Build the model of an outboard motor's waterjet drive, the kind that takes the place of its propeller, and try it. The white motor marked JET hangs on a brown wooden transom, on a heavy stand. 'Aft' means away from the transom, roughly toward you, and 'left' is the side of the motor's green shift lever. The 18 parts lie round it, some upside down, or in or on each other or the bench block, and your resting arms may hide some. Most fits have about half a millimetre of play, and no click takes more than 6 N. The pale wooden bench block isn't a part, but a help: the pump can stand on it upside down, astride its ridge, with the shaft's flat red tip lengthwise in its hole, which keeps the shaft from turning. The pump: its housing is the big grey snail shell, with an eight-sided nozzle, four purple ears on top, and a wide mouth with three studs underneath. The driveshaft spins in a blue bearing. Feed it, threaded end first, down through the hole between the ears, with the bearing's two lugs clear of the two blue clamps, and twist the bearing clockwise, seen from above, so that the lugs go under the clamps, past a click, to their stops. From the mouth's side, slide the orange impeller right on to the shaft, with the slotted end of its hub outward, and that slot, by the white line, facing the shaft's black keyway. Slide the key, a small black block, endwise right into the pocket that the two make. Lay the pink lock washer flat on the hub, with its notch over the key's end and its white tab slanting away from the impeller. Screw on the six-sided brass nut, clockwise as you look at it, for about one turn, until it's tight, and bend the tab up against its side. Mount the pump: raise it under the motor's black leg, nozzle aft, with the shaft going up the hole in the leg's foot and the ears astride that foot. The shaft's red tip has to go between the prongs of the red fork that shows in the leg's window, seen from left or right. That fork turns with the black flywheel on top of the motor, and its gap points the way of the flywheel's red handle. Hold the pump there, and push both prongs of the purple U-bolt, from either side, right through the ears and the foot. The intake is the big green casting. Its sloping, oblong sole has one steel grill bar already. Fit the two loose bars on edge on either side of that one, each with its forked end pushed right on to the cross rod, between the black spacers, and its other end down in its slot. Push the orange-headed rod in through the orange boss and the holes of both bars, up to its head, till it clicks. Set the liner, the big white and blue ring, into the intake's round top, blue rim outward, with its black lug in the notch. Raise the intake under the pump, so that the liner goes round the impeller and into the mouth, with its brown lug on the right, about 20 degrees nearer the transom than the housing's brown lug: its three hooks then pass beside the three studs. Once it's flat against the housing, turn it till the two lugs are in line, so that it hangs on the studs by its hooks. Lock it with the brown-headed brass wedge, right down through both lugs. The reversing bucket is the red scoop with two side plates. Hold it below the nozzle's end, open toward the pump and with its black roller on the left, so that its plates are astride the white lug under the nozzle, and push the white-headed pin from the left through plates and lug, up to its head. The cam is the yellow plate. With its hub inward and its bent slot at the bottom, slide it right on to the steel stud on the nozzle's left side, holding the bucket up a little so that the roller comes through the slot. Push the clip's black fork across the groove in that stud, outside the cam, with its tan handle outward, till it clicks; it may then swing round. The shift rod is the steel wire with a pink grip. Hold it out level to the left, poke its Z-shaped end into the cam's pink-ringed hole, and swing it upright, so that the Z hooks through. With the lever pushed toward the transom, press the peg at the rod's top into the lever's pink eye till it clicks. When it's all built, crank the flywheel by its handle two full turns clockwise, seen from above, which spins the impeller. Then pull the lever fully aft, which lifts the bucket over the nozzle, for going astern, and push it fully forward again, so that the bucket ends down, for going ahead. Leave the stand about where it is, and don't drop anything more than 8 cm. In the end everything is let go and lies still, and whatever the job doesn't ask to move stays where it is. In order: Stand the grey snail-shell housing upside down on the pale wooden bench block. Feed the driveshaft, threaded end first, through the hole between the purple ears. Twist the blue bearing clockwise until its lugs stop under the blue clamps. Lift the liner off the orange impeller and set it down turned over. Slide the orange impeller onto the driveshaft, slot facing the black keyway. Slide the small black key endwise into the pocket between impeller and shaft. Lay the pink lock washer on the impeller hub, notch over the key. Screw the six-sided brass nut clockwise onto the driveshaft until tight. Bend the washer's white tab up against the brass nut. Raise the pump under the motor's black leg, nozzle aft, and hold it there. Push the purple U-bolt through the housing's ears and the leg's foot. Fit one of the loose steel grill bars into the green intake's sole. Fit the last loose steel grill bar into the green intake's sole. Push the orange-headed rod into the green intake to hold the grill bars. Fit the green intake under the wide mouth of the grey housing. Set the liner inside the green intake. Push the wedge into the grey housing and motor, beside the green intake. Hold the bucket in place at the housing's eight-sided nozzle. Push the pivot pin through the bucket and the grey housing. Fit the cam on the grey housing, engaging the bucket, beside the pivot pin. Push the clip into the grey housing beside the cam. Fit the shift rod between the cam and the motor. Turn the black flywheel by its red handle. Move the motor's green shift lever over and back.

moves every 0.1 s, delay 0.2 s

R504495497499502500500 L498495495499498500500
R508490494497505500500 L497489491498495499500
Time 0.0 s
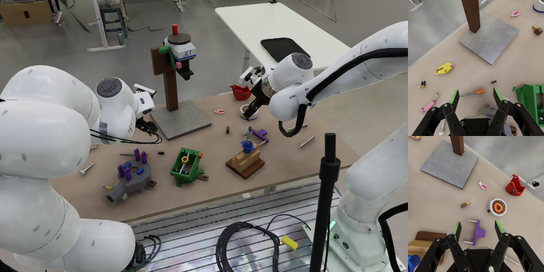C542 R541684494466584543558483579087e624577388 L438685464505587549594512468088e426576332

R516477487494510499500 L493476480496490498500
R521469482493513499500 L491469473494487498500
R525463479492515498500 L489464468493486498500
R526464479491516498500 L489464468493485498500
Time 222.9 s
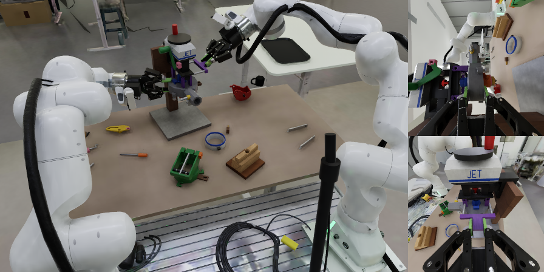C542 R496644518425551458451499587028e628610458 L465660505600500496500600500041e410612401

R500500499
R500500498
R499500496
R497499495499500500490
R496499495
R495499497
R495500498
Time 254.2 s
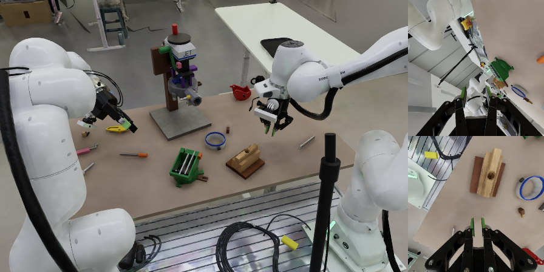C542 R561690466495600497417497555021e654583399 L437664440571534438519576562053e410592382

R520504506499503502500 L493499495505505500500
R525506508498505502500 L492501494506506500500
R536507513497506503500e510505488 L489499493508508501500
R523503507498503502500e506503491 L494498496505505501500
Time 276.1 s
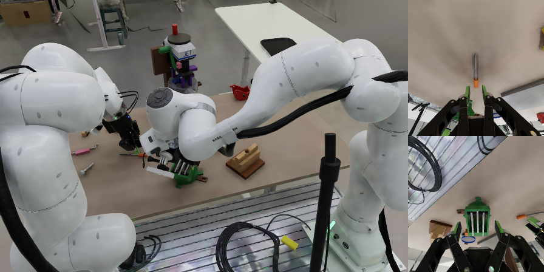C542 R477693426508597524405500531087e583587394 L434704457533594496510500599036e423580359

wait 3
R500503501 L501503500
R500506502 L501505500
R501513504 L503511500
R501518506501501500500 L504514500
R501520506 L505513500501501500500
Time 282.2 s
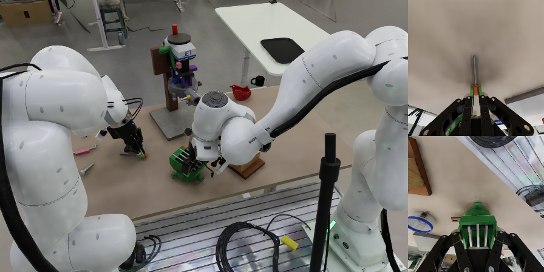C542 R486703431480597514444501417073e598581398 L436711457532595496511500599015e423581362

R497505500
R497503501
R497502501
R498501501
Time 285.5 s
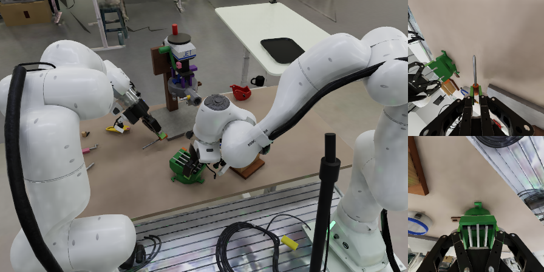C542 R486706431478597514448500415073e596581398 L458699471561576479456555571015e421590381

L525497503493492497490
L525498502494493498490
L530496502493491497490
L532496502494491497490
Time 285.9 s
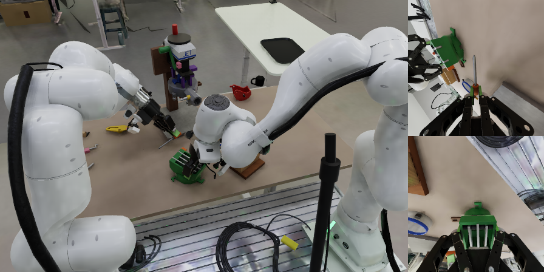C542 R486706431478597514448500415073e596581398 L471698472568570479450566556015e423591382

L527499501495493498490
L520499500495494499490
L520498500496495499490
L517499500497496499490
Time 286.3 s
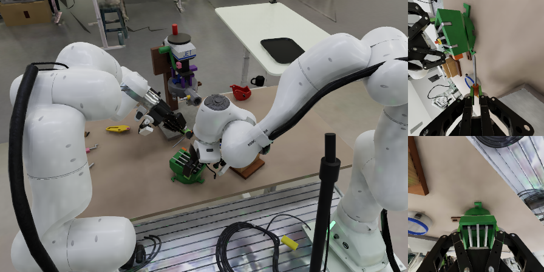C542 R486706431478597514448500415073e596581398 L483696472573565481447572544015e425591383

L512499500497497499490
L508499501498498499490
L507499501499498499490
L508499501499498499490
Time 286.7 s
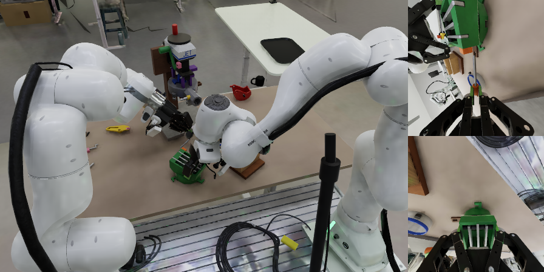C542 R486706431478597514448500415073e596581398 L489696472575563481446575538015e426592383

L508499500499498500490
L508499500498498500490
L508499500498498500490
L505500500
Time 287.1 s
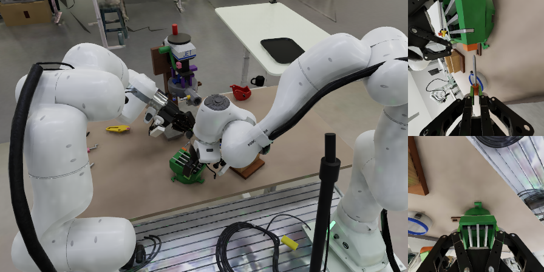C542 R486706431478597514448500415073e596581398 L491696472576562482446576536015e426592383

L502500501
hold
hold
hold
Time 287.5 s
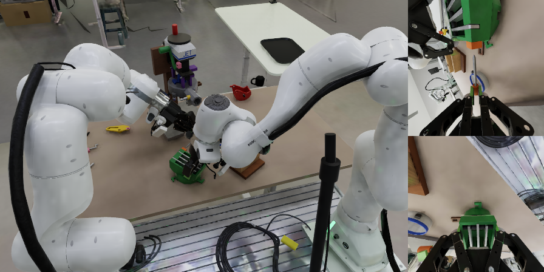C542 R486706431478597514448500415073e596581398 L493696472577562482446577533015e427592383

L500499499
L499500498
L498499496500500499490
L497499495
L497499495
L497499496
L499499497
L499499498
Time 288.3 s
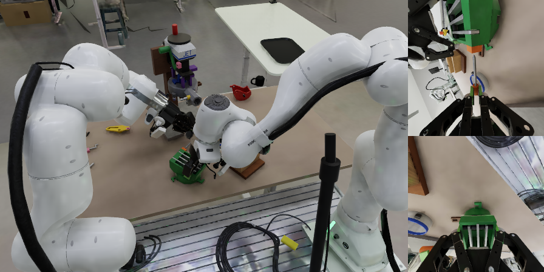C542 R486706431478597514448500415073e596581398 L492695471577561483446577533015e426591382

hold
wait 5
L500500499500501499490
hold
L499500498500501500490
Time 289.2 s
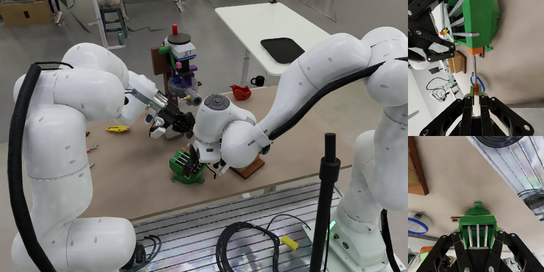C542 R486706431478597514448500415073e596581398 L492695470577561482446577534015e426591382

L499501498500502501490
L498501497
L498500497
L497500496
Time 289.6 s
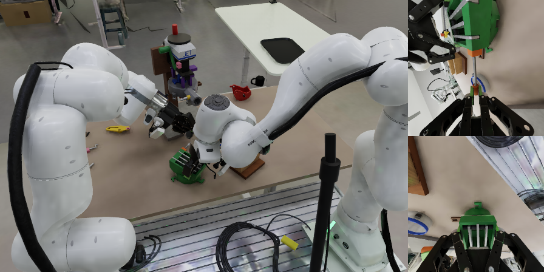C542 R486706431478597514448500415073e596581398 L492695469577561481447578535015e426591382

L496500495
L495500494
L495500494
L496501495
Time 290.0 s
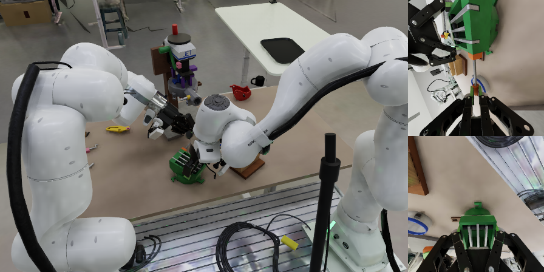C542 R486706431478597514448500415073e596581398 L491695468577561481447577535015e426590381

L497501497
hold
hold
hold
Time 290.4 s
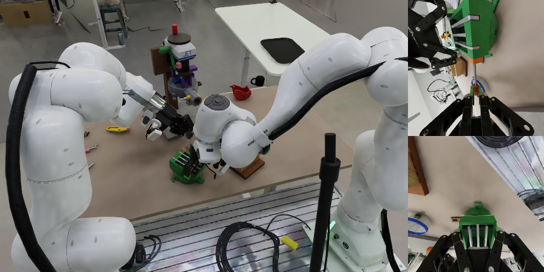C542 R486706431478597514448500415073e596581398 L490695466577561481447577535014e426589380

hold
L499501499
L499501498
L498501497
L498501497
L498501496
L497501495
L496500494
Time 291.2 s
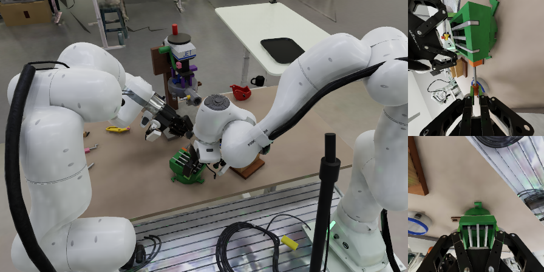C542 R486706431478597514448500415073e596581398 L489695465577561480447577535014e426589379

L496500493
L496500493
L495500492
L495500492
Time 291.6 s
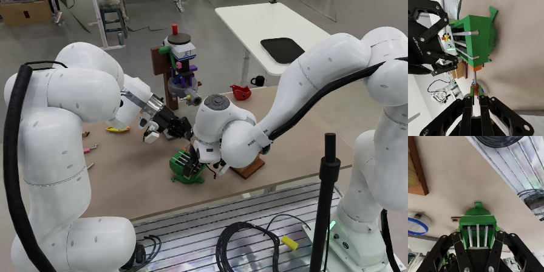C542 R486706431478597514448500415073e596581398 L487695462577561480447577535014e426588377

L495500492
L495500492
L495500492
L495500492
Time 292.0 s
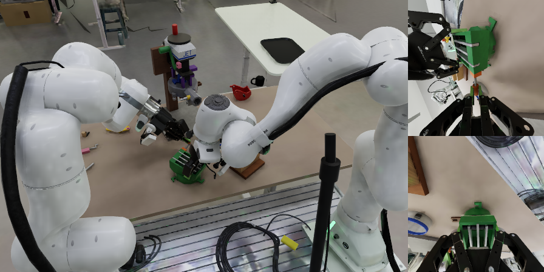C542 R486706431478597514448500415073e596581398 L485695459577561480447577535014e425586375

L495500492
L495500492
L496500493
L497500495
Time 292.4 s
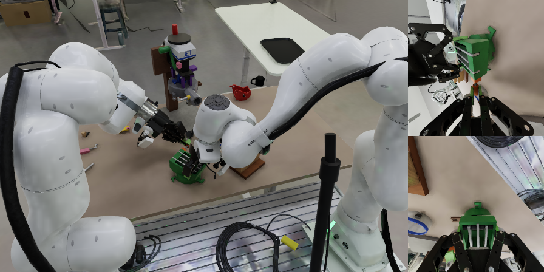C542 R486706431478597514448500415073e596581398 L483695456577561480447577535014e425585372

L497500496
L497500495
L497500495
L498500496
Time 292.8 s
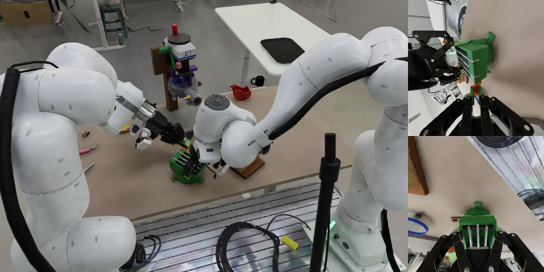C542 R486706431478597514448500415073e596581398 L482695454577561481447577535014e425584371

L499500497
L499500498
L499500498
hold
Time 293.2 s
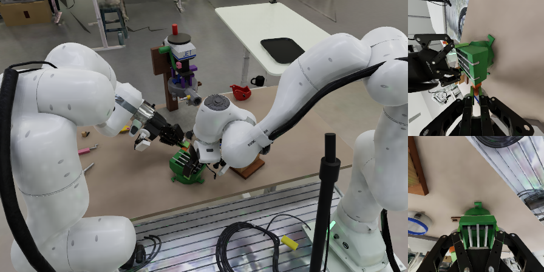C542 R486706431478597514448500415073e596581398 L481695453577561481447577535014e425584370

hold
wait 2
L499500499499501499514
L499500499499501499508
L499500499499501500508
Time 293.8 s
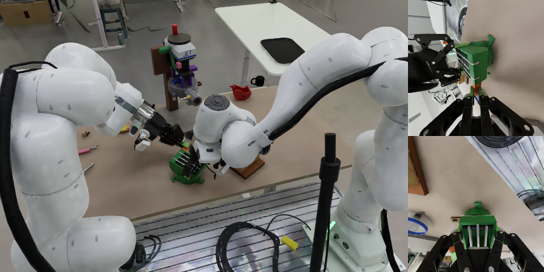C542 R486706431478597514448500415073e596581398 L481695452577561481447577535015e425584369

hold
L502501500
L502501500
L502501500
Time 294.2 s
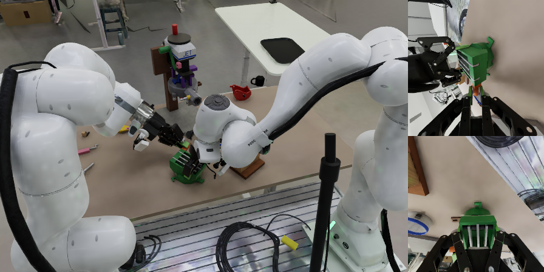C542 R486706431479597514447500415073e596581398 L480695452577561480448578535022e425584370

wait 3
L497497502
L494495503
L486488504501500499500
L481484505
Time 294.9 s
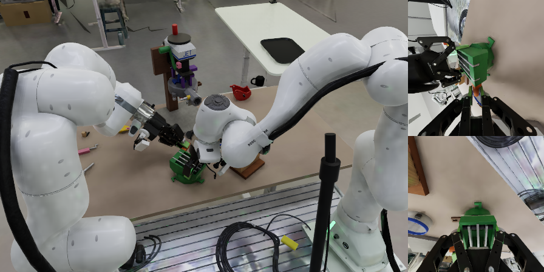C542 R486706431479597514448500415073e596581398 L480695452576561479447578535022e425584370

L481482505505504497507
L485483504508507495507
L487485503510509492513
L487485501512511491509
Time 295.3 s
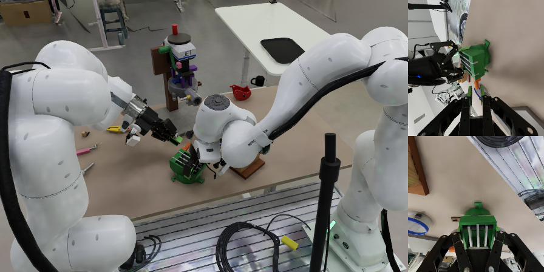C542 R486706432479597514448500415073e596581399 L474689453577560479451577540027e423583368

L488485501512512491518
L489485502512512492511
L488485502513512491518
L487485502513511491510
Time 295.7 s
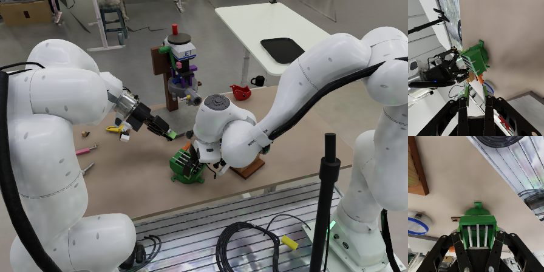C542 R486706431479597514448500415073e596581398 L469683453580554476468574560042e421583368

L488485501512511491518
L489486501512512491510
R497495502501499502490 L488486502512512491517
R495491503502500504490 L487486502513512491509
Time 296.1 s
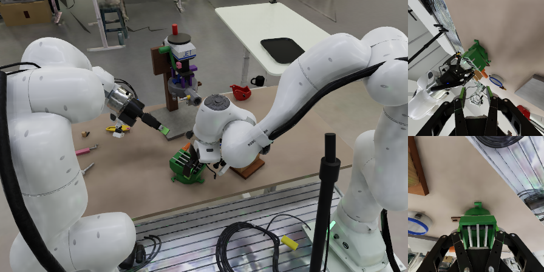C542 R486706431478597514448500415073e597581398 L465677452582549471489563577061e419584370

R491481505506500508490 L488485501513512491515
R490475506508500511490 L489485501512512492507
R487470506509501513490 L488486502512511492508
R487470507509501513490 L487485502513511491500
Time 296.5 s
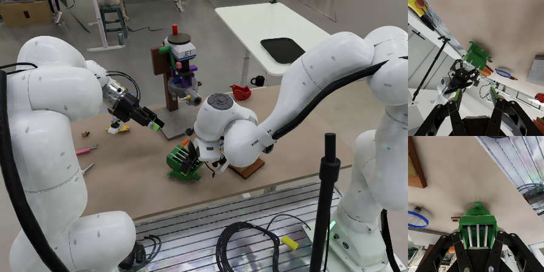C542 R482701432470594518448500415073e598581398 L460672452582545465511548587078e417586372

R485469508510501514490 L487485501513512491500
R487472507509500513490 L488486501511511492500
R493483506506500508490 L493491502507507495500
R493485505505501506490 L494492502507506495500
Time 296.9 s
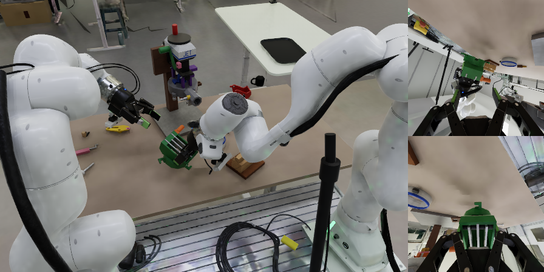C542 R476689435453583529447500415073e603579399 L455666451581542459531530590083e415587375

R492485503505501506490 L494492501508506495500
R492483504505500507490 L493491502507506495500
R496488505504500505490 L494494501505505496500
R496489504503500505490 L494492501507507495500
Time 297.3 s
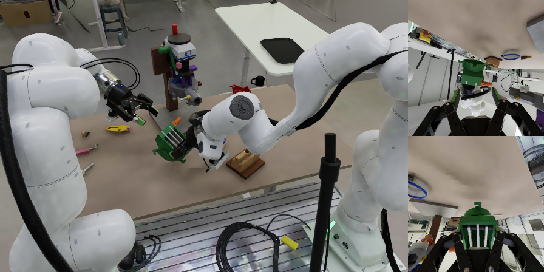C542 R473682436446576535447501416073e605579399 L452663451579541455541518589083e414588376

R495488503504500505490 L491488502511510493500
R497492502502500503490 L490488502509508494500
R499497502 L493493502505505496500
L498498501503502497500
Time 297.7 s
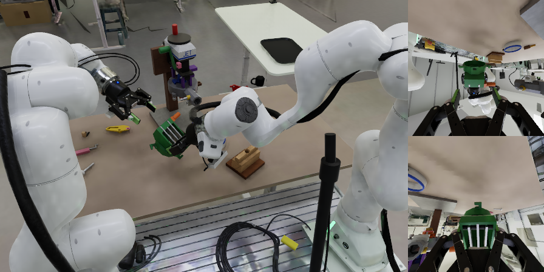C542 R471678437441571538446501416073e605579399 L450660451577541451552504585083e413589377

L500498501
L500498502
L500498502
L500498501
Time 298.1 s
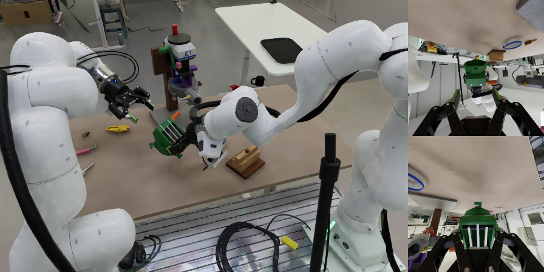C542 R471678437441571538446501416073e605579399 L448659451577540450555500584083e413589378

L500498501
L500499501
L500499501
L500499501
L500498502
L500498502
L500498501
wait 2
L502500500
L504501498
L509504495
L513506493
L515508492500499500500
L515508492
L514507492
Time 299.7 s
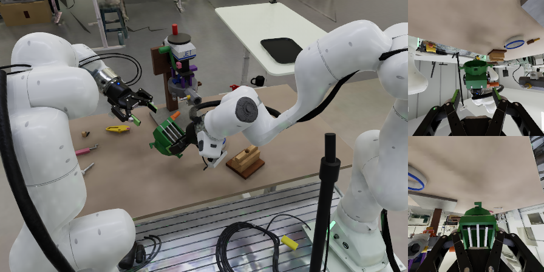C542 R471677437441571538446501416073e605579399 L452660449577540450555500584083e414588377

L515507492
L514506493500499499500
L513506493
L510506494
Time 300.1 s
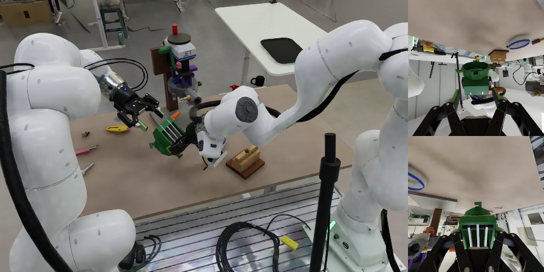C542 R471677437441571538446501416073e605579399 L458664445577540450555500584083e416587374

L510504495
L508503497
L506502498
L505502498
